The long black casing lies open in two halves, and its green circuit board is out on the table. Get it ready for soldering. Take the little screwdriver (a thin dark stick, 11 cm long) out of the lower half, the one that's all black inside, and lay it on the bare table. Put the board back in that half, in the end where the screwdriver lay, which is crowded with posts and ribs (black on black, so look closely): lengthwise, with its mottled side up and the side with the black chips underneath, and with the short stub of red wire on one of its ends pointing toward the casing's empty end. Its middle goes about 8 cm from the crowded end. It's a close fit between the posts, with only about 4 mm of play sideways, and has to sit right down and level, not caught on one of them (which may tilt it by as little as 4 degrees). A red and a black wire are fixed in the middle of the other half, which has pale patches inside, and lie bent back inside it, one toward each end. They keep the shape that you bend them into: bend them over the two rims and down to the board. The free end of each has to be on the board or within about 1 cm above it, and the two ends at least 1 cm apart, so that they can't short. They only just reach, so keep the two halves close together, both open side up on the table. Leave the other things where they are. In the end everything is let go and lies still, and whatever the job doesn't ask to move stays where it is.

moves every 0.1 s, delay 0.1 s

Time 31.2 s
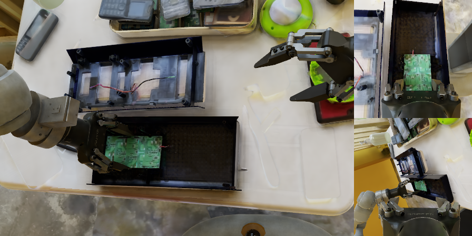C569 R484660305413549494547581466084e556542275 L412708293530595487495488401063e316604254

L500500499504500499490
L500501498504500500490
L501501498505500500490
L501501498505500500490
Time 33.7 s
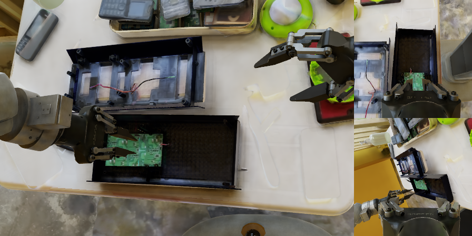C569 R484660305413549494547581466084e556542275 L423686293527596493498493400017e324573269

L494484553504492516500e569422543
L499496533503497508500
L508501522501498505500
L515499526500497506500e542485522
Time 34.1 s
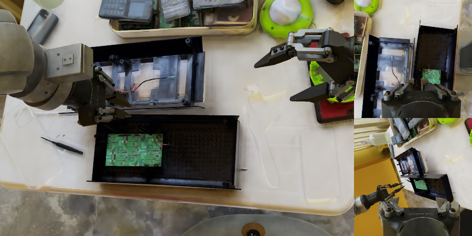C569 R484660305413549494547581466084e556542275 L422681306513599497506496400016e344549284

L521497535501497505500e552480523
L511498526502498503500
L509503523501497504500
L511507521500497505500e541493514
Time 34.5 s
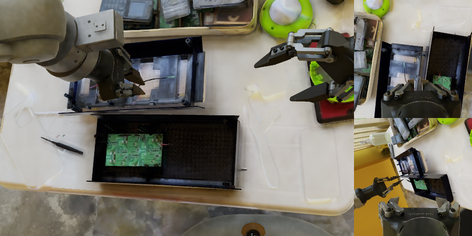C569 R484660305413549494547581466084e556542275 L428681316506600497511497401016e361544292

L514506523501498505500e545490513
L508504521501498505500
L506503516501498503500
L504507508500498502500e527493503
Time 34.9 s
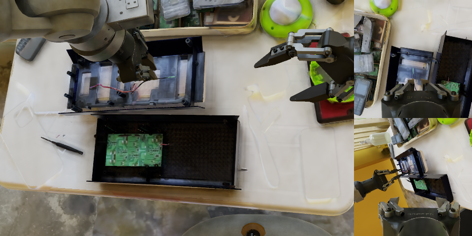C569 R484660305413549494547581466084e556542275 L433683323501600498514498401016e374542296

L502509504e531490502
L499507506501499503500
L499506505
L501506503
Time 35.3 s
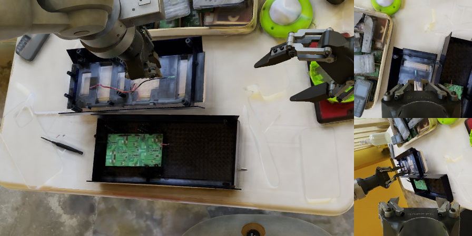C569 R484660305413549494547581466084e556542275 L433686324499600498515498401016e382540297

L500506502500499501500e521495500
L501506502e524494499
L499504504501500502500
L499503504
